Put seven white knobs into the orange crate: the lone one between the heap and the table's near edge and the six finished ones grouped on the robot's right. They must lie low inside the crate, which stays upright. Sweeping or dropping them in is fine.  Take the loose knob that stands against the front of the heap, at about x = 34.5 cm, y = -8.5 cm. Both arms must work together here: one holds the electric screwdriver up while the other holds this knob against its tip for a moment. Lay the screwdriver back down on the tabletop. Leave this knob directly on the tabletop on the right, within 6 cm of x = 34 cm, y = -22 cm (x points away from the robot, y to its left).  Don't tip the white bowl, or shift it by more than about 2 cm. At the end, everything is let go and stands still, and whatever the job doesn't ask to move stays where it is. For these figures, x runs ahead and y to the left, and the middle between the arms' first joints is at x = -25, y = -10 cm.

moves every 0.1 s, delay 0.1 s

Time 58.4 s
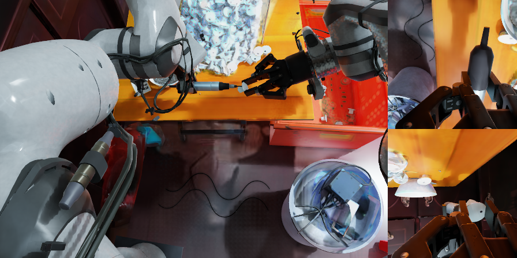C567 R520680357410541488511496401029e571578271 L485680360517599499503500600028e447562258

R493499502 L502500500
R494498501 L503500499
R494498501 L504500499
R494498501 L504500499
R494498501 L504500499
R494498501 L504500499
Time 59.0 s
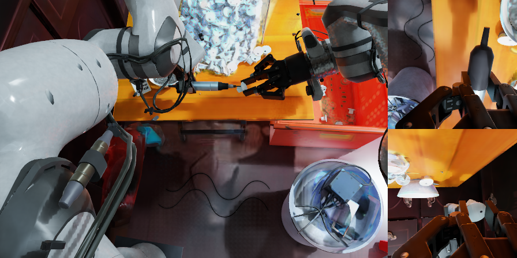C567 R520681358410541489510496401029e571578271 L485680360517599499503500600028e447562258

R500500500500500500490 L504500499
R500500500 L504500499
L504500499
L503500499
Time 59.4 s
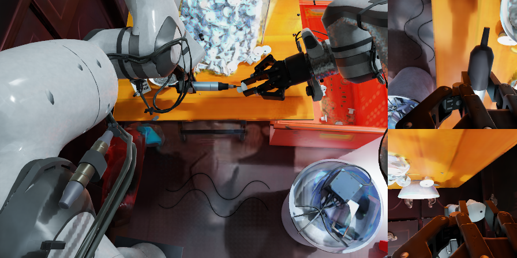C567 R520681357410541489510495401029e571578271 L485680360517599499503500600028e447562258

L503500500
L502500500
R498499501
R498499501
R512500501500499489490 L485500499
R527501501500499479490 L469501498500500501490
R542502510499499466490 L441502496500500502490
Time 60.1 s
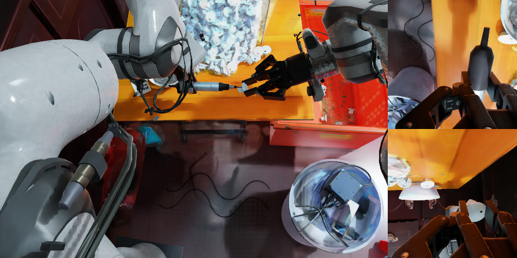C567 R524683358414550489510495401029e570576270 L483681360517598499505500600028e446561257

R553500518499499457490 L414503495500499504490
R558499527499500452490 L401505494500499505490
R559499532499500450490 L401506492500499505490
R557504533499501450490 L423514492500499504490
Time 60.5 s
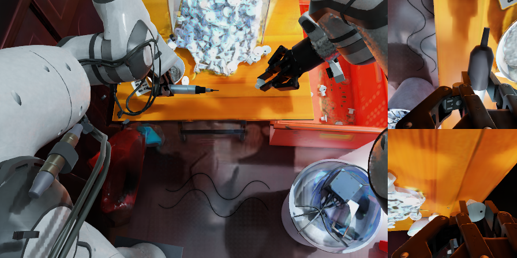C567 R539684366446583488508490401029e564574268 L459682359515599499504500600028e442561255

R555509534499501451490 L444521493500500504490
R544518527499502464490 L465530496500500504490
R535526522499502478490 L476536501501500504490
R527532515499502489490 L481538505501499504490
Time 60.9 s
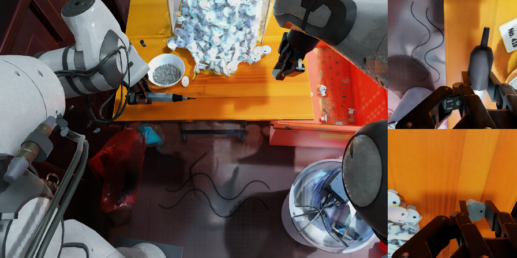C567 R547687372476596488505489401029e560574270 L452688355515599498505501600028e440561255

R524535510499502494490 L483539507501499504490
R519529508499502495490 L483532508501498504490
R515520506499502496490 L484524509501498503490
R512510506499501496490 L485516509502498503490
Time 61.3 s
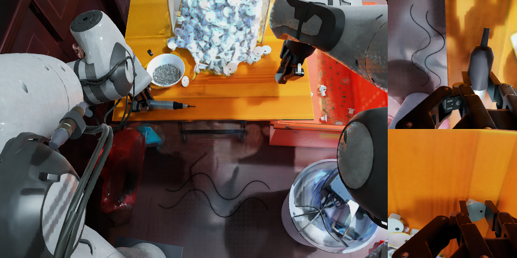C567 R550696373478597487504488401029e560577274 L451696355514599498505502600028e444562260

R512504505500501496490 L485510509502499503490
R512501506500501496490 L485506508502499502490
R513501505500501496490 L486505508502498502490
R513501504500501496490 L486505508502498502490
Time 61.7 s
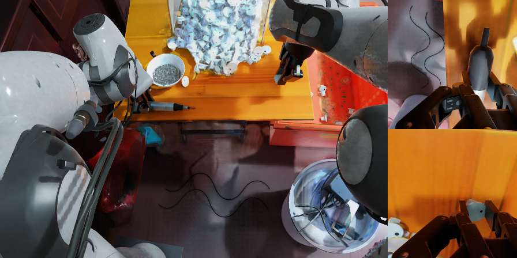C567 R550697373479597487504488401030e561578275 L451697355514599498505501600028e445562262

R513502504499501496490 L485505508501498502490
R510502503499501497490 L486505506
R506502502 L489503504
R502501501 L493501504
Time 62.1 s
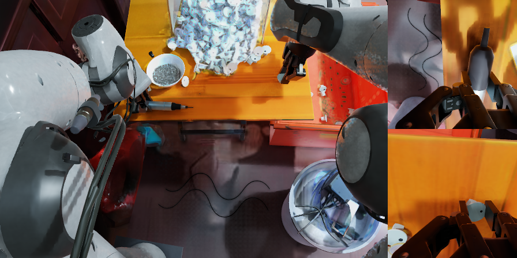C567 R552697375481597488503488401030e561578275 L448699357512599499504500600028e446563263

L496500503
L499500502
R500500498
R500500497
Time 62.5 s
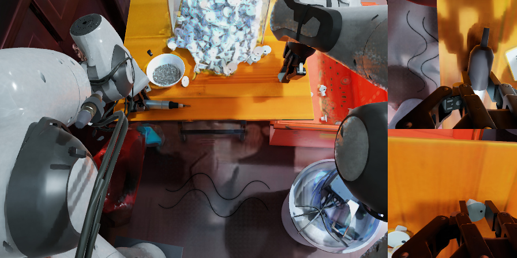C567 R553697375482598488503488401030e561578276 L447699357512599499504500600028e446563264

R500500497
R500500497
R500500498
hold
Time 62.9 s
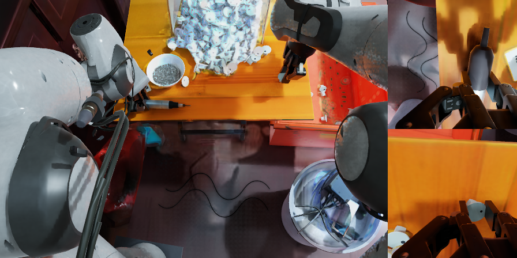C567 R553697375482597487503487401030e561578276 L447699358512599499504500600028e446563264

hold
hold
hold
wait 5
R500500500500500500523 L500500498500500500519
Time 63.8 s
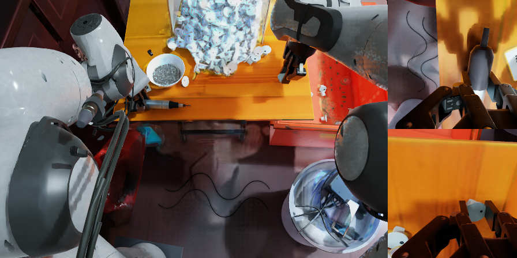C567 R553697374482597487503487401030e561578276 L448699358512599499504500600028e446563264

R500500500500500500523 L500500498500500500519
R500500500500500500523 L500500498500500500519
R500499500501500500516 L500500498500500500513
R500499500501500500506
